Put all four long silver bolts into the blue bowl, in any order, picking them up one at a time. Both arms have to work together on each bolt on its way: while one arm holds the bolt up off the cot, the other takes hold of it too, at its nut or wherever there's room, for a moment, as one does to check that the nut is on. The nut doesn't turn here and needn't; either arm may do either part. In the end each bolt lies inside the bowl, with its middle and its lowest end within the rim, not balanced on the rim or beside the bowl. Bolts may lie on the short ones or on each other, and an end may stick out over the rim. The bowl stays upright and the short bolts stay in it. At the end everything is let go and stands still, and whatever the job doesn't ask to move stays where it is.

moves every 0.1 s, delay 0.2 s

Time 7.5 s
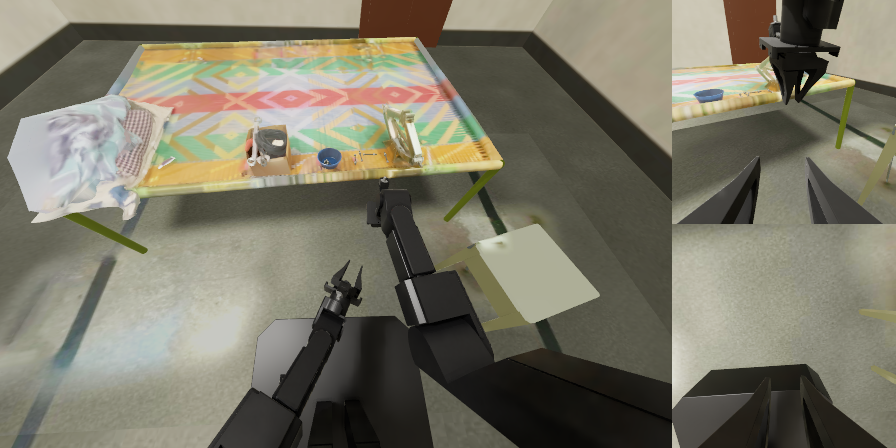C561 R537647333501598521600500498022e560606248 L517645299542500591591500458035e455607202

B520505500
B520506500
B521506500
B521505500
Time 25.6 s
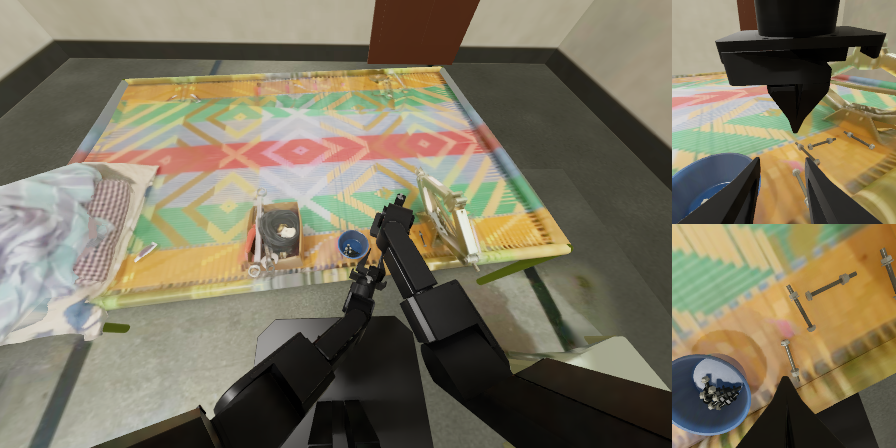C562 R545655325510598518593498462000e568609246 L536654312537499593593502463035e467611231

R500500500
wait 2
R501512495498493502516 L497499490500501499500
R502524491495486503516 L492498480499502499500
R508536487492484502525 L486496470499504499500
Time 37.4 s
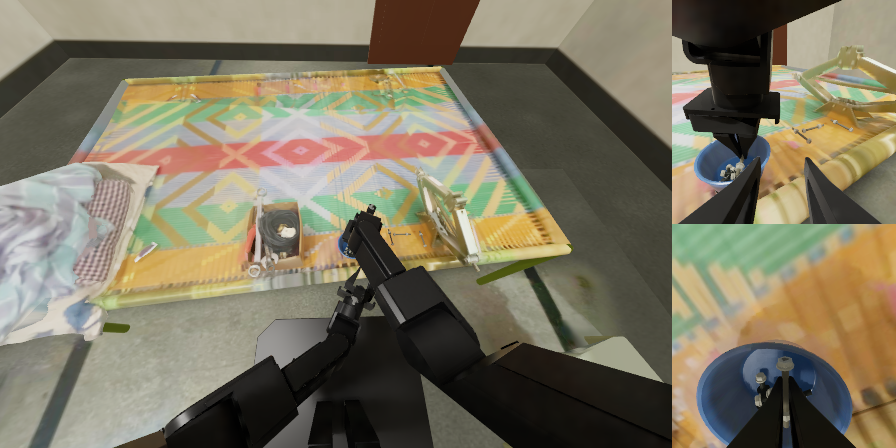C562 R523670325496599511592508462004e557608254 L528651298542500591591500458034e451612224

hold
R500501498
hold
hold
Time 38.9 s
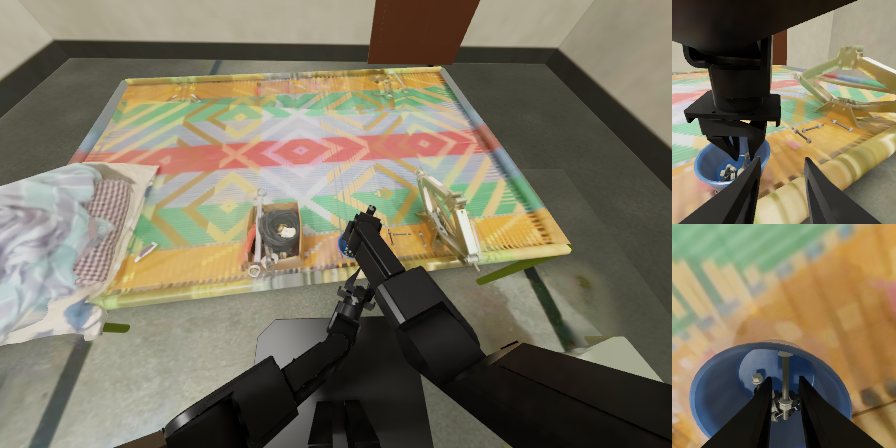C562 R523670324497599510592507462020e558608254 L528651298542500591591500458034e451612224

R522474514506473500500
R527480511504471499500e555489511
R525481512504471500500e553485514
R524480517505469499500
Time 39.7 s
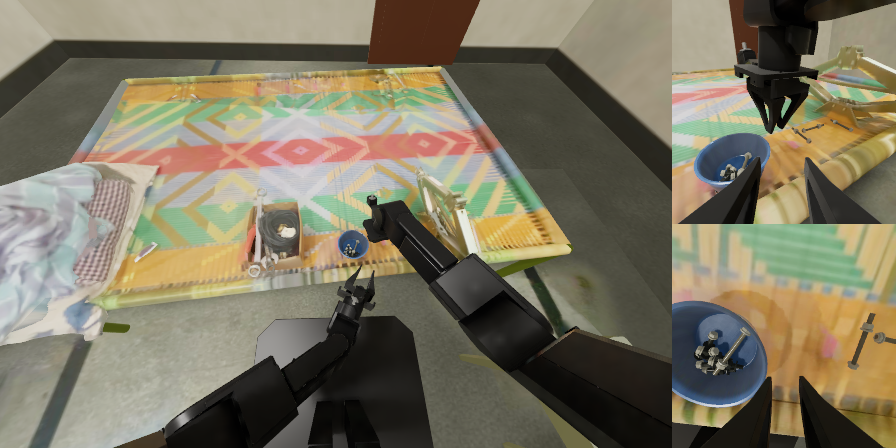C562 R538661326493600506594505534021e587600261 L528651298542500591591500458034e451612224

R527494513502471499500
R531501511500472497500e527469526
R535505511500473496500
R536506511500473496500
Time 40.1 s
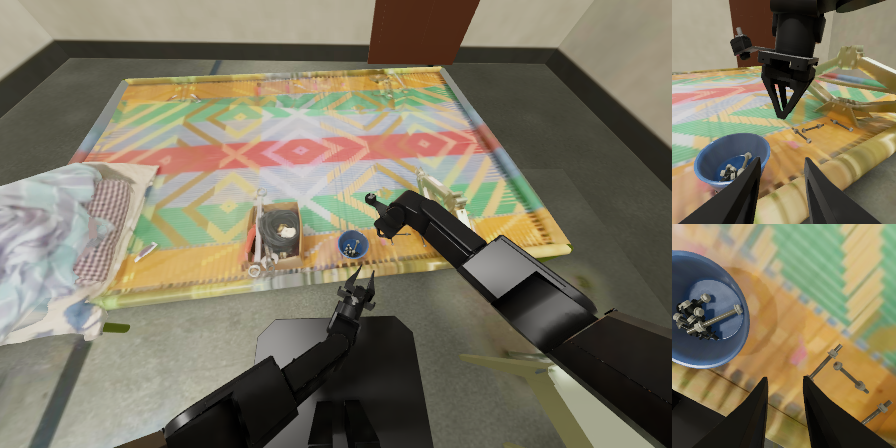C562 R544658330488599506567503574026e599591268 L528651298542500591591500458034e451612224

R536508510500474496500
R535510510500473496500
R535511511500473496500
R533516511500480496500
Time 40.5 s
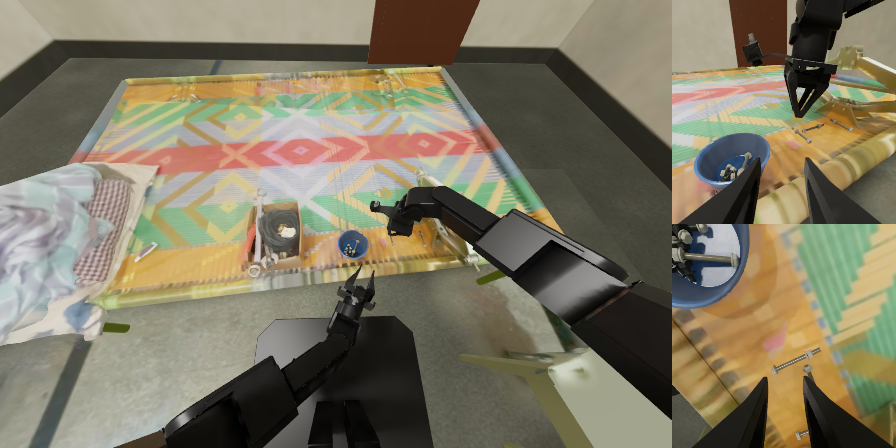C562 R553660333487599503526501596026e604580279 L528651298542500591591500458034e451612224

R531521510500485496500
R519525504499493496500
R507525503498500497500
R495518503
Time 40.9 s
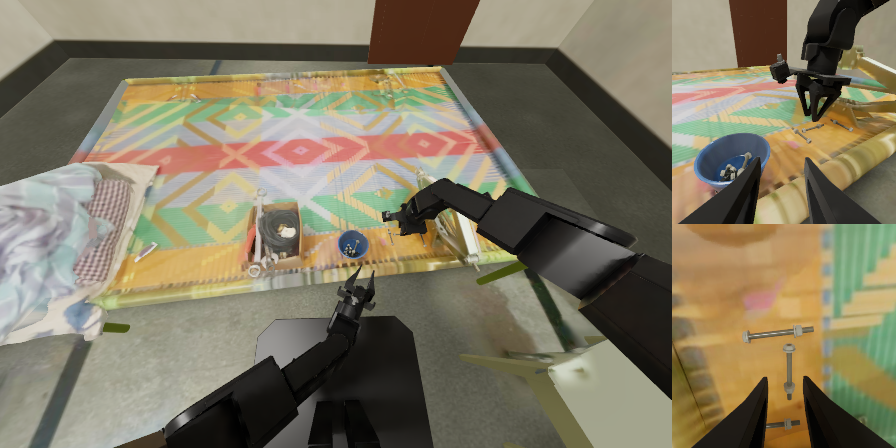C562 R564668336490600501496499600026e601573288 L528651298542500591591500458034e451612224

R498511504
R503504506
R504502506
R500500506
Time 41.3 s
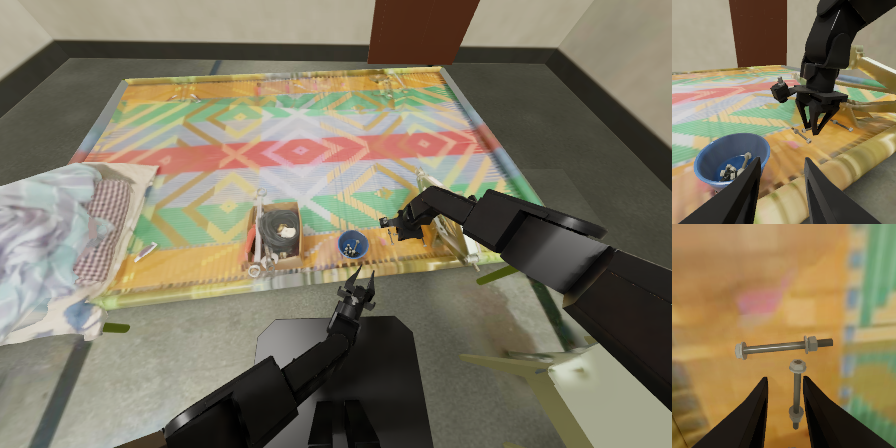C562 R564675335491600499495501600026e595574291 L528651298542500591591500458034e451612224

R500499505
R500499505
R499499505
R500499505
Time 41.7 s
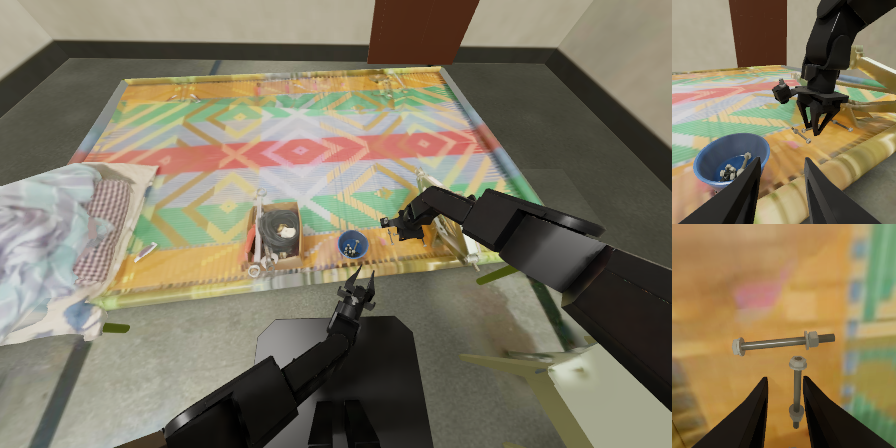C562 R564676335491600498496502600026e595574291 L528651298542500591591500458034e451612224

R500499505
R500499505
R500499505
R500499504
R500499505
R499499505
R500499504
R500499505
R499499506
R499498507
R499498506
R499498505
R498498503
R498498503
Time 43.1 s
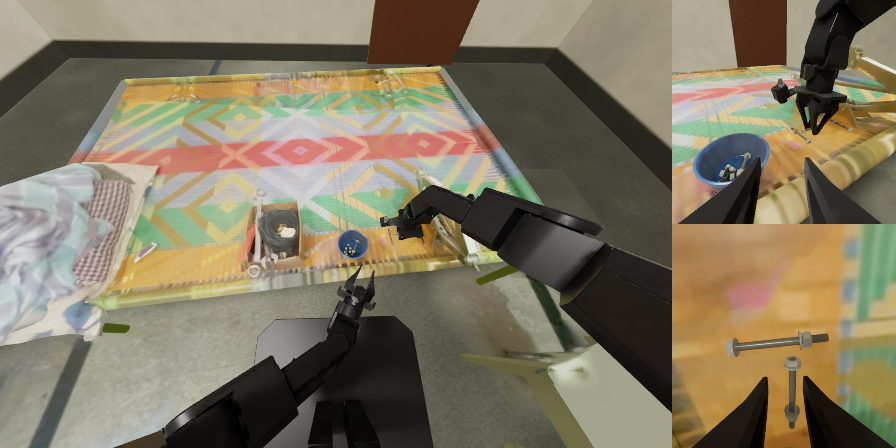C562 R564676336491600499496501600026e594574292 L528651298542500591591500458034e451612224

R498498503
R498498503
R499498503
R501499501
R501499500
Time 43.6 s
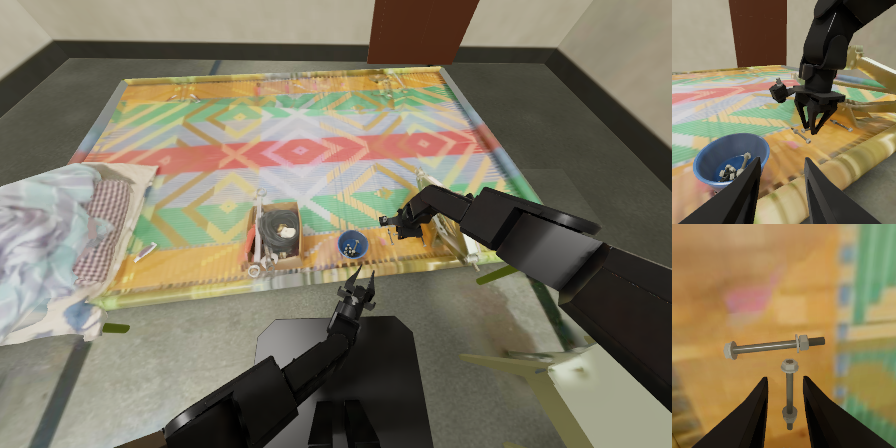C562 R564675337491600499496501600026e594574292 L528651298542500591591500458034e451612224

hold
hold
R501500500500500501473
R500500500500500501473
R503500500500500499488
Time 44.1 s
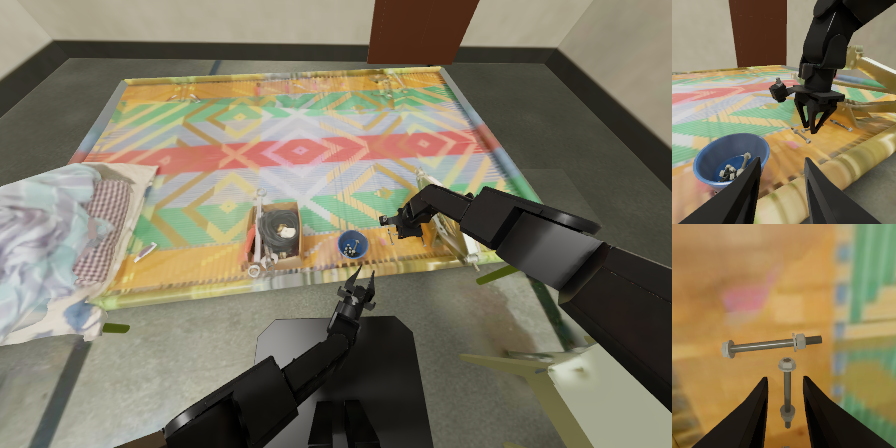C562 R564675337491600499496501600019e594574292 L528651298542500591591500458034e451612224

R502500500
hold
hold
R502498500
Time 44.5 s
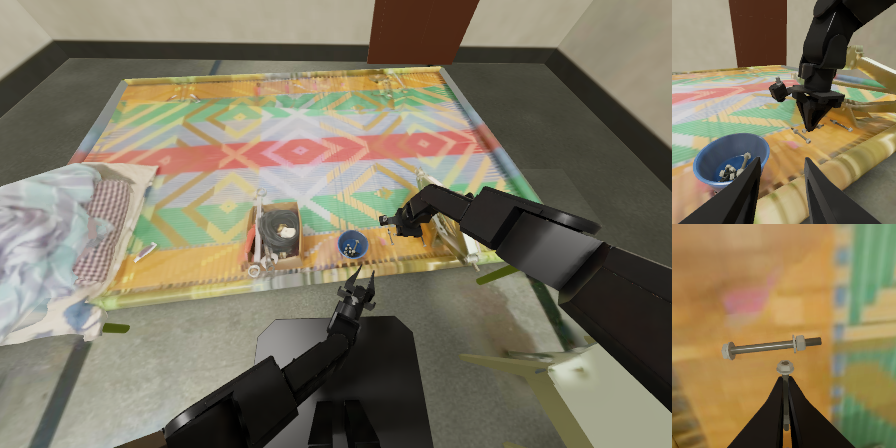C562 R563675337491600499496501600003e594574292 L528651298542500591591500458034e451612224

R502496500
R499485500501503501497 L502500503
R497476499501506502497 L504501505
R491473497503516504497 L506502507500499500500
R483480490503526505497 L505505509
R475485483503528507497 L504507512500498501500
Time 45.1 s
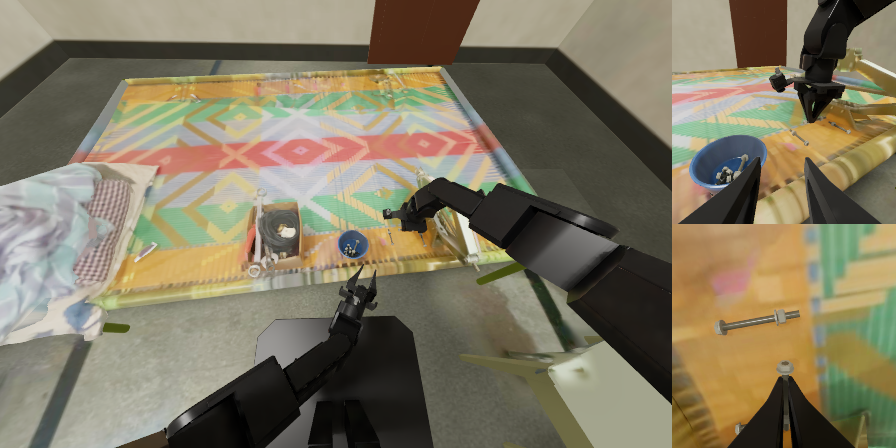C562 R567669340495600502508499600003e599574289 L530650298542500591591499458034e452612224

R475483485503528507497 L503506516
R475479489504528506497 L505505518
R474478490505529506497 L503505519500498502500
R470481487505528506497 L501506519500497502500
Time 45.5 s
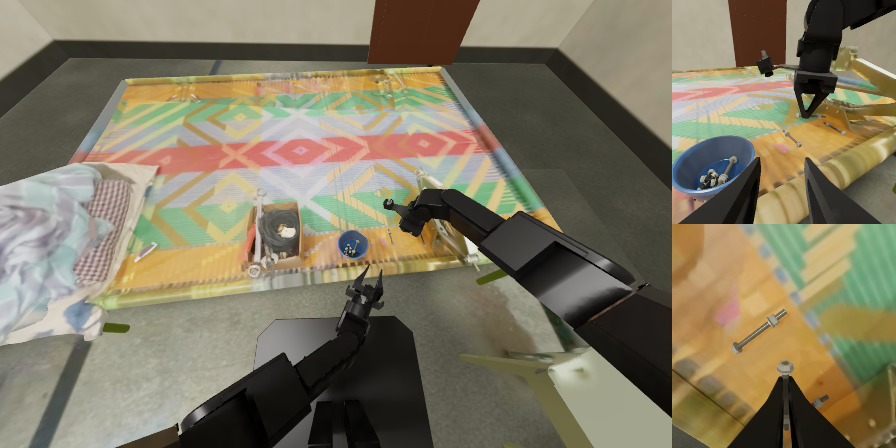C562 R564664336496600507553496585003e605583275 L535651299542500591591498458034e457612225

R467484485504528506497 L501505518500497501500
R459484487505528508497e474531469 L500505518e507498519
R459484488506527507497 L499504518e505498520
R464485487505528506497 L502502516502500503500
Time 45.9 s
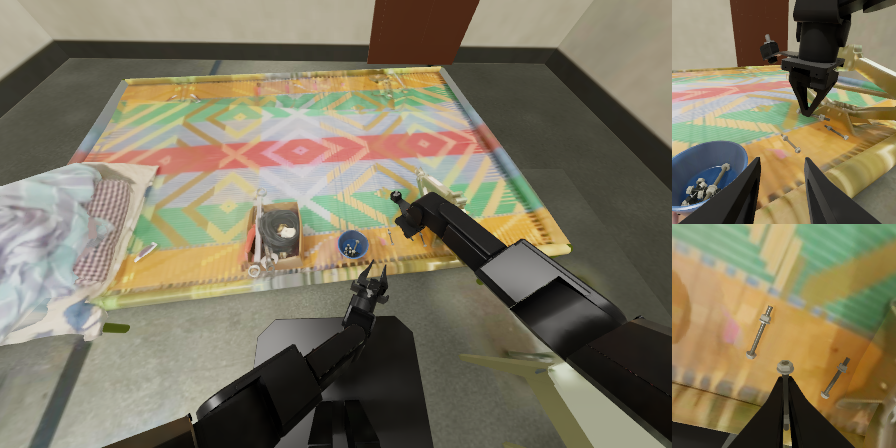C562 R562659333500599513587493549003e603592262 L537652303539501592592497461034e461612229

R467486487505529506497 L501504513
R467487488505530506497 L501504511
R467489486504529506497 L499503513
R468490487504528506497 L497503513
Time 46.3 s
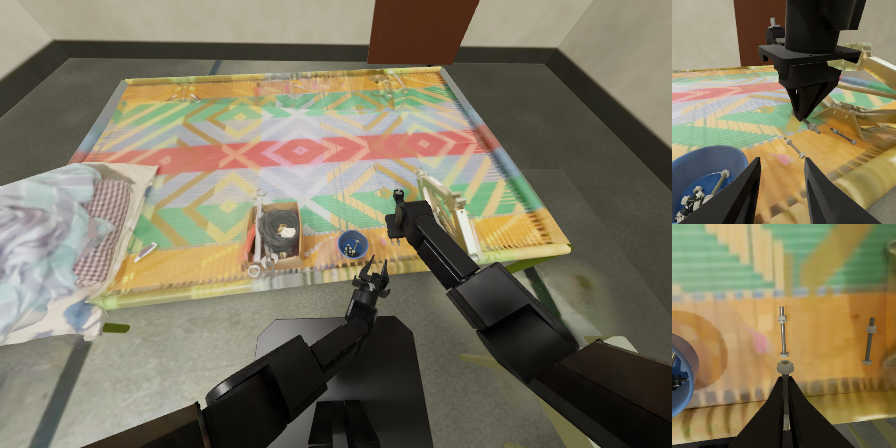C562 R554656329506598518600494503003e590602254 L539652307539500592592499461034e463611233

R472490488504528505497 L498502512
R479492492503515504497e478506495 L497502510
R486495496502503504497e495501497 L496502509
R496496498 L496502509
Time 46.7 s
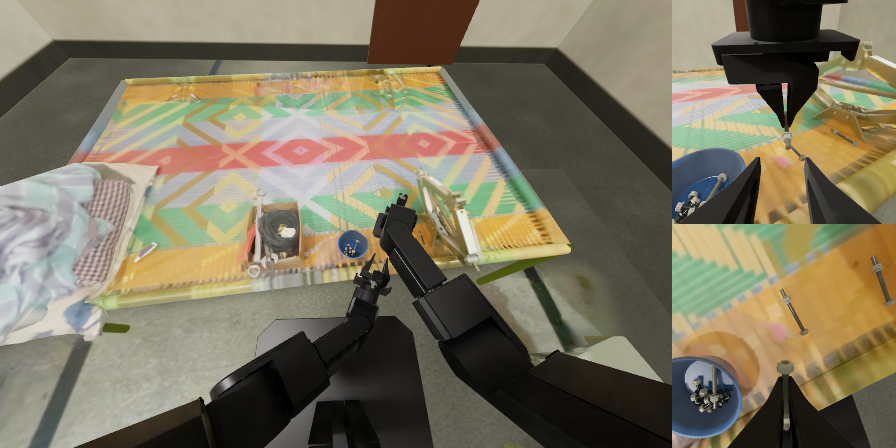C562 R546654324510598519593497463003e576607250 L539653308539500592592499461034e464611235

R500495499 L496502508
R499495499 L497500506
R499495499 L498500503
R499495499 L498501502
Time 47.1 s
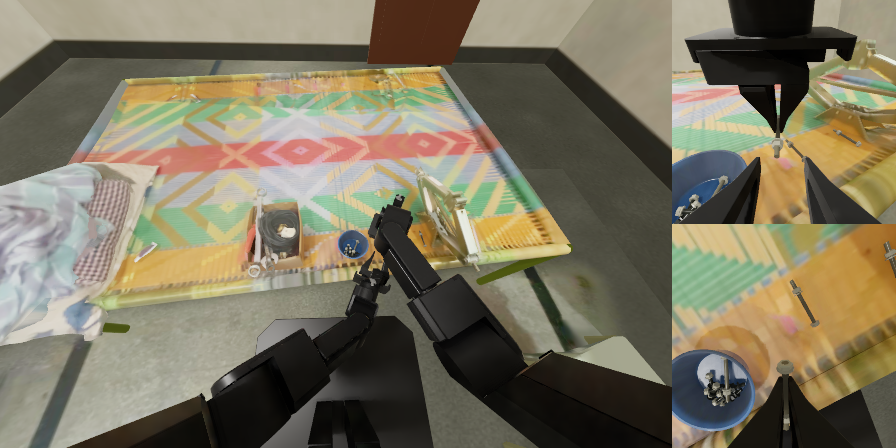C562 R544654324509598518592499462003e574608250 L539653310539500592592500461034e464611236

R498498498 L498501502
R499500497 L498500502
R499500498
hold
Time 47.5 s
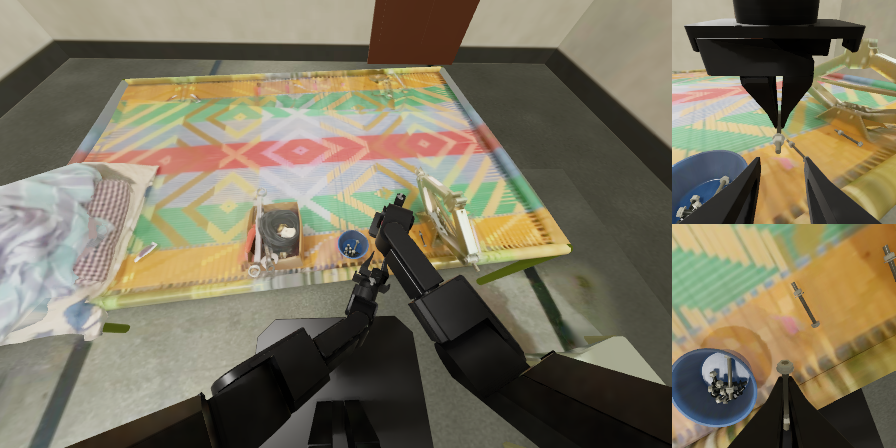C562 R543653324508598520592500462003e574608249 L539653310538500592592500462034e464611236

hold
hold
L502499509
L505498518
L506498520
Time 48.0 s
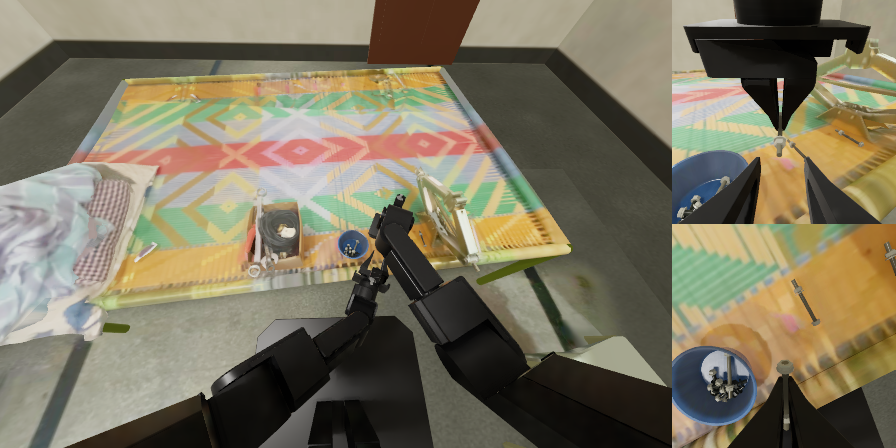C562 R543653323508598520592500462003e574608249 L539653311538500592592500462034e465611237

L507498515
L505502505499499500486
L502503500499499500486
L502502498499500500473
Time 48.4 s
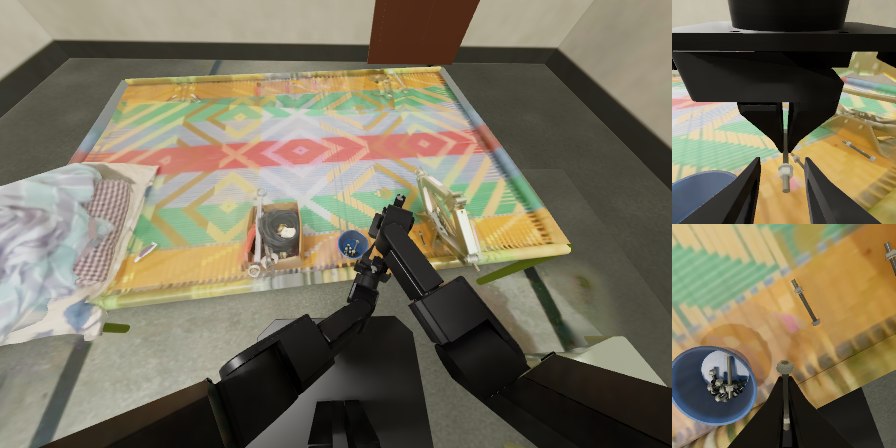C562 R543653323508598520592500462003e574608249 L540652318538500592592500462031e467610242

L501502498499500500481e500499504
L500501499500500501492e499499504
L500500500501501502492
L499501500500500501492
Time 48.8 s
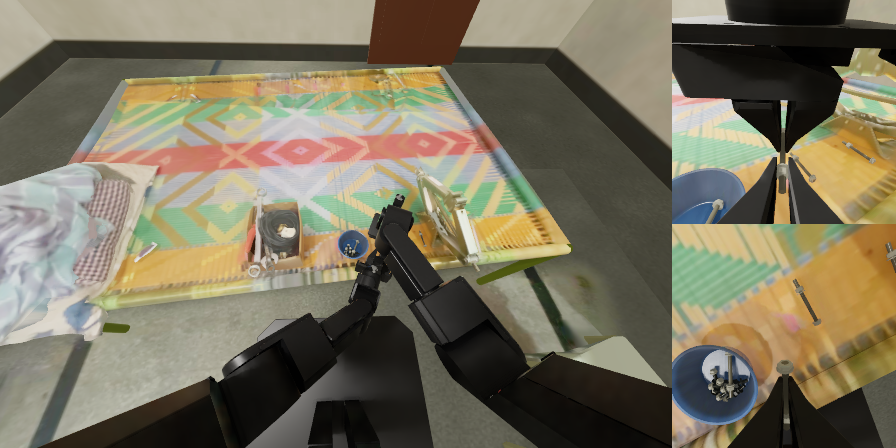C562 R543653323508598520593500462003e574608249 L541652318537500593593498463008e468610242

hold
hold
hold
hold
hold
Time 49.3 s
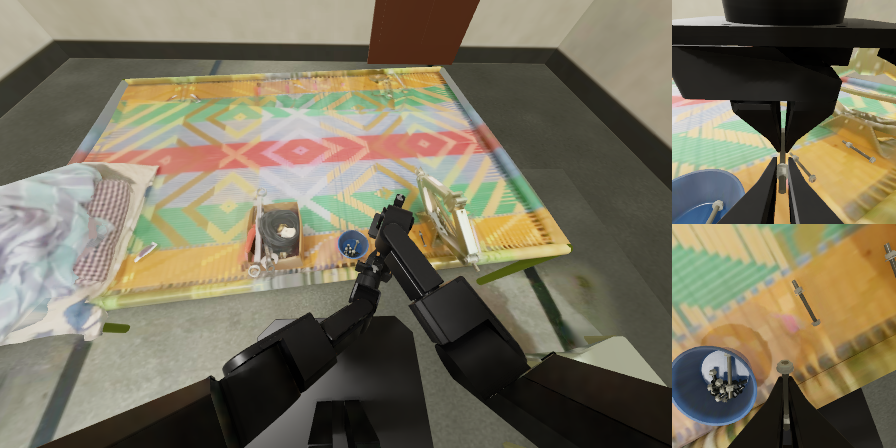C562 R543653324508598520593500462003e575608249 L541652318537500593593499463008e468609243

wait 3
L500500500500500500527
L500500500500500500527
L500500500500500500521
hold
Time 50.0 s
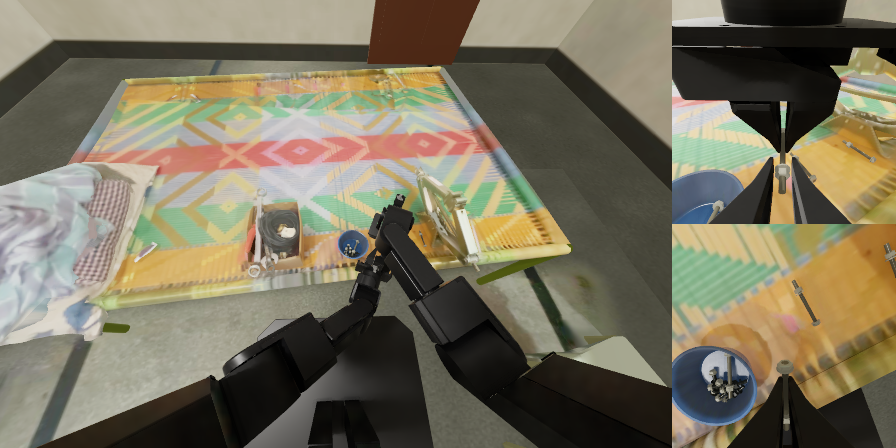C562 R543653324508598520593500462003e575608249 L541652318537500593593499463022e468609243

hold
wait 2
L493500484500501500500
L485499468500502500500
R485502502498500502497 L475499455499503499500
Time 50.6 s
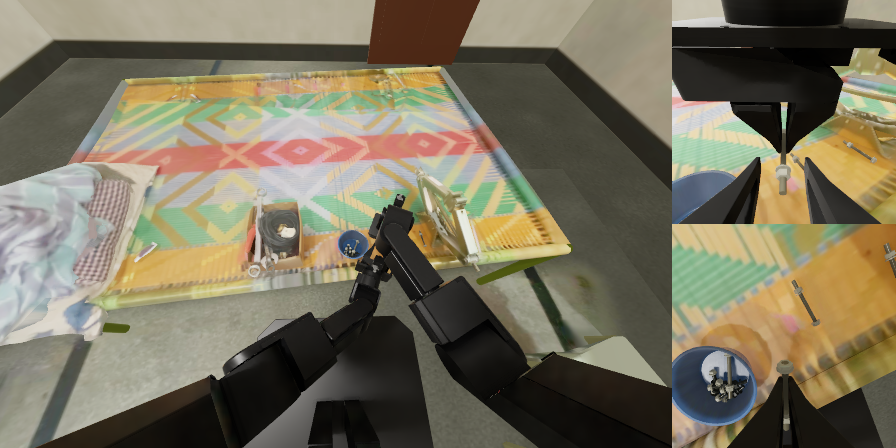C562 R543653324508598520593500462003e574608249 L541652318537500593593500463034e467610242

R470503504497500503497 L472500449498503499500
R453512507496499505497 L478493461
R445523508495498505497 L486489472501502498500
R458536501493499505497 L495490486
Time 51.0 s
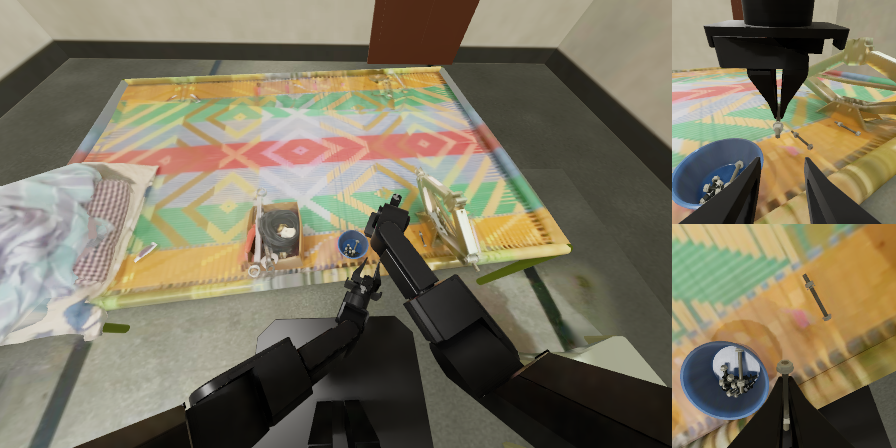C562 R537653324505598519592503461003e570608250 L532653303540502592592500460034e456612232

R473543497492499504497e481496515 L497495492
R492539495493501501497e494496513 L498498495
R503529498495499498497 L498498495
R500517497496499499497 L498498495
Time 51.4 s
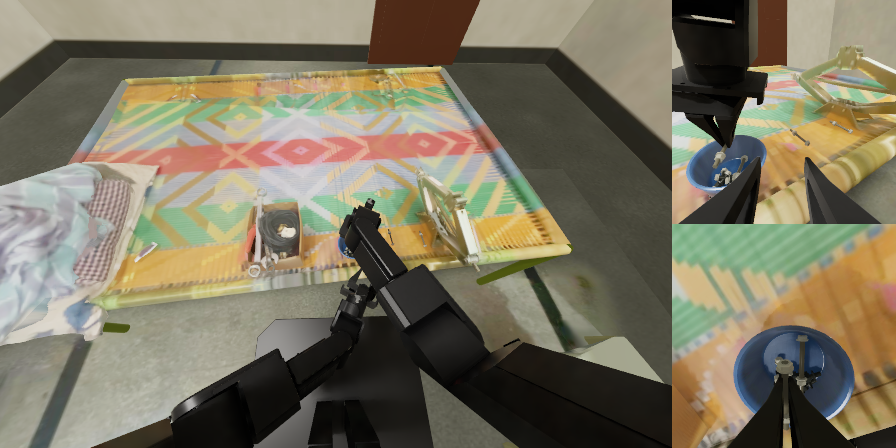C562 R521664326495599515592510462003e559608255 L530651299542500591591500458034e452612228

R503510497497500498497 L498498495
R502505499 L498500495
R501504499 L498501496
R502505499
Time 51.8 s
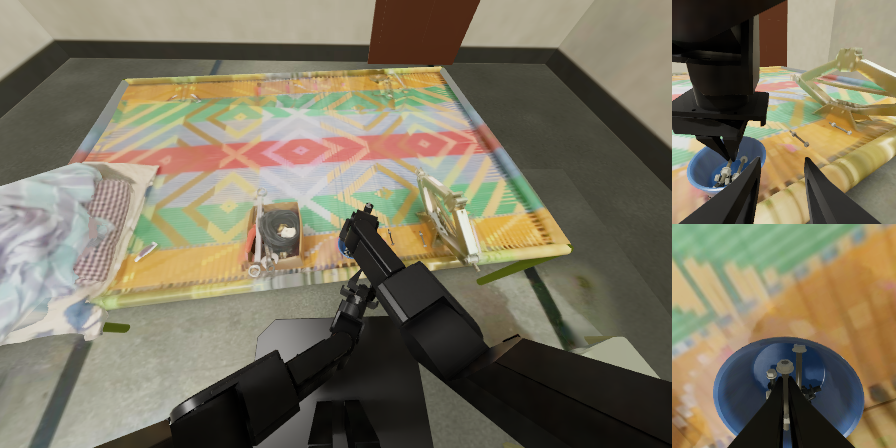C562 R521669326496599513592509463003e559607256 L530650299542500591591499458034e451612228

R502504499
R501503499
R500502499
hold
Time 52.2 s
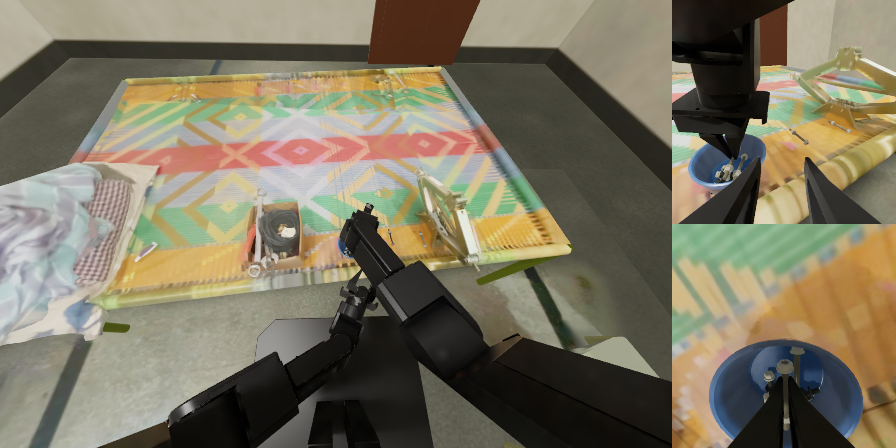C562 R521669326497599512592508463003e559607257 L530651298542500591591499458034e451612227

hold
hold
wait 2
R499500500500500500518
R499500500500500500518
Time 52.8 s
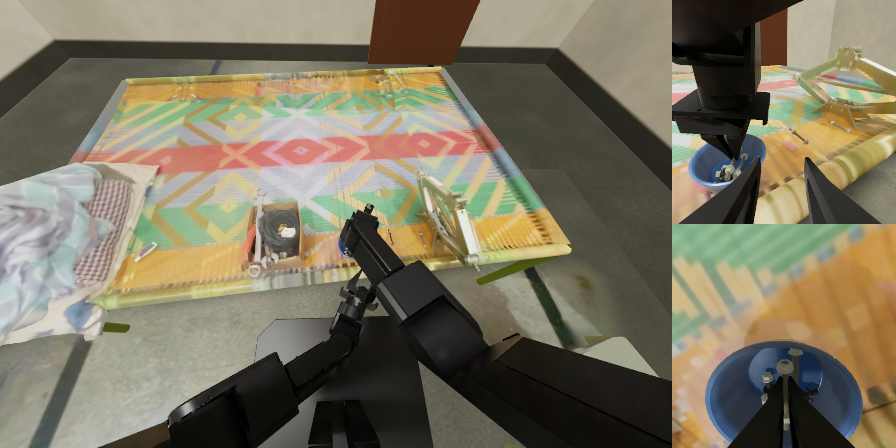C562 R522670326497599511592507462003e559607257 L530651298542500591591499458034e451612227

R499500500500500500514
hold
hold
hold
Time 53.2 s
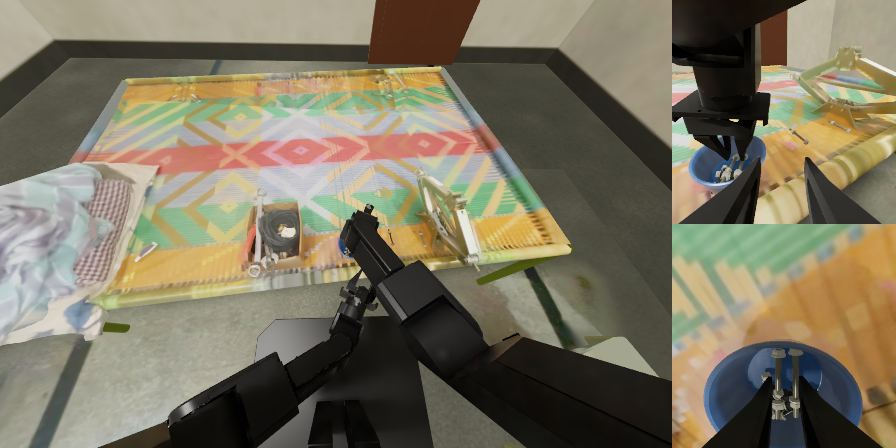C562 R522670325497599511592507462020e559607257 L530651298542500591591499458034e451612227

hold
R502486501
R506472501
R522460511504490498500
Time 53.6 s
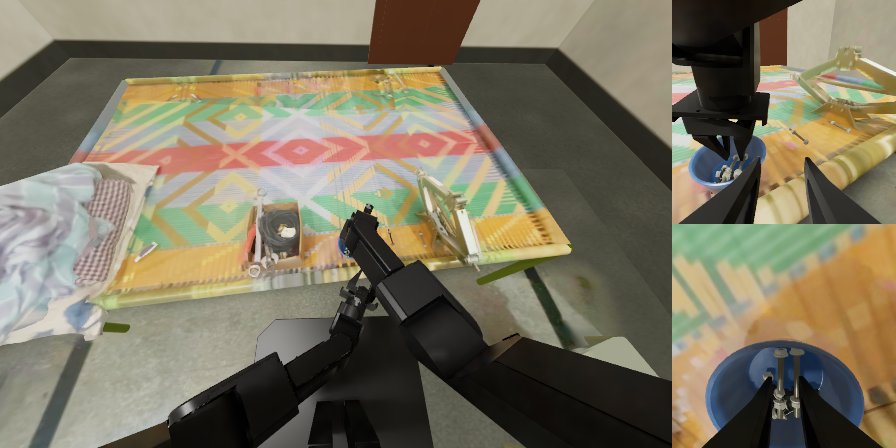C562 R521670325497599509592507462020e560607257 L530651298542500591591499458034e451612227

R538454518506482498500
R561467523507481495507
R564477523507480496507e567481510
R556497517504480497505e558479509
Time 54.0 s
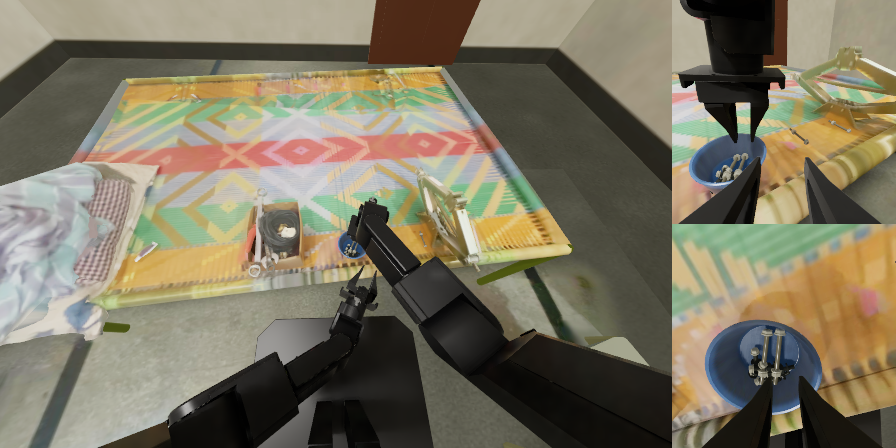C562 R529660325496600505597505478021e570605259 L530651298542500591591499458034e451612227

R556510517504479495500
R540524510501486497500
R534537504499492495500
R522536497497497496500
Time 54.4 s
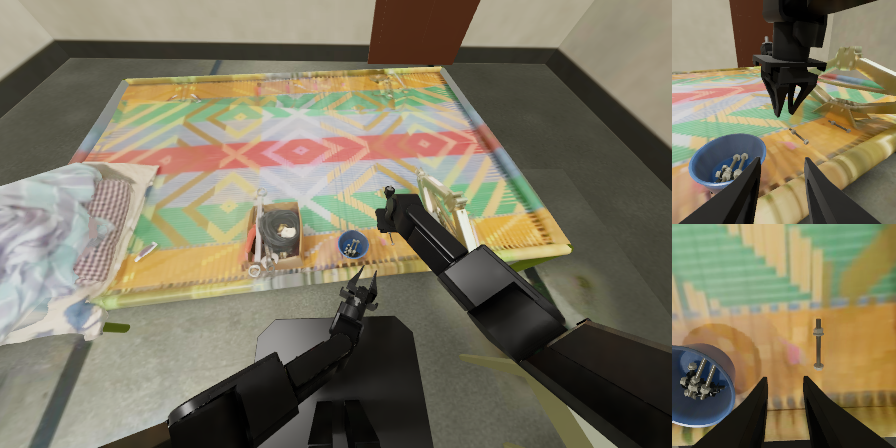C562 R548660334495599511600504508027e589598264 L530651298542500591591499458034e451612227

R516529496497500497500
R508518499
R503513499
R498508499
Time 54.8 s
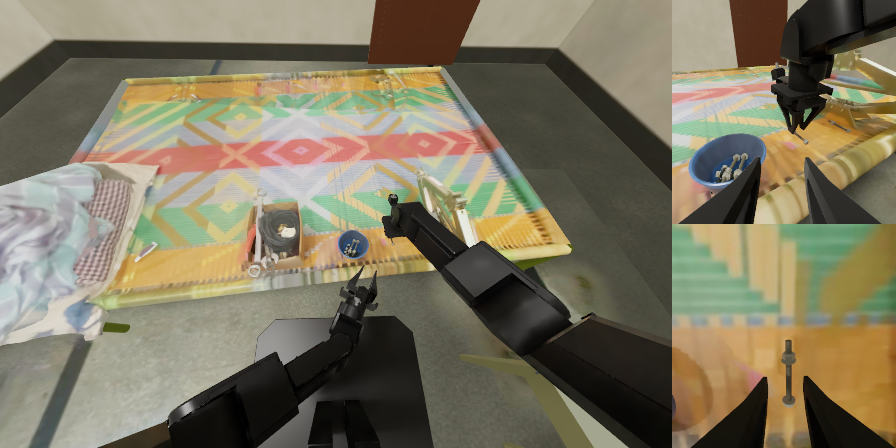C562 R555672335498599510599500513027e591597266 L530651298542500591591499458034e451612227

R499506498
R500503499
hold
hold
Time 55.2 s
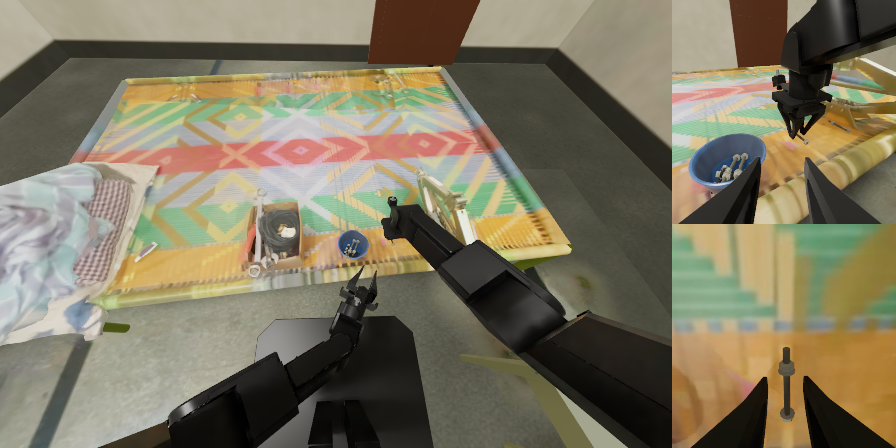C562 R555675335499600509599500513027e589597267 L530651298542500591591499458034e451612227

hold
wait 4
R500500500500500500473
R500500500500500500473
R500500500500500500487
